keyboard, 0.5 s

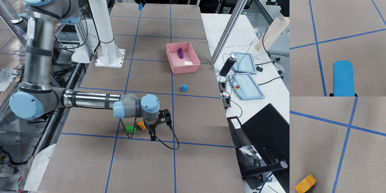R 35 828 324, 5 100 0, 15 -1 -99, 88. L -34 756 1679, 13 90 41, 95 0 -31, 31. Camera 1021, 0 83 56, 100 0 0

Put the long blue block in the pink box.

L> d68 r50 s34 e8 x31
